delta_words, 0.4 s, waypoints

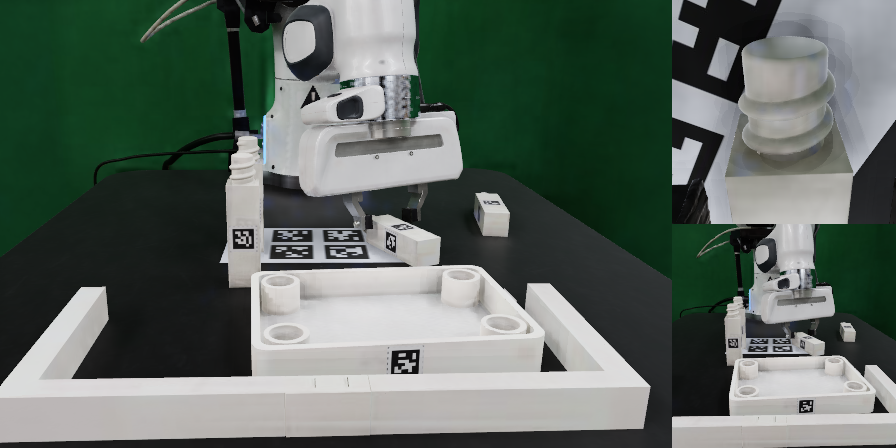R 63 199 711, 9 99 -14, 88 -1 48, 51. Camera 232, 0 28 96, 100 -1 0

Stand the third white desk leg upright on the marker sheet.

R left 3 down 12 near 1 tipnear 1 tipleft 1 open 1
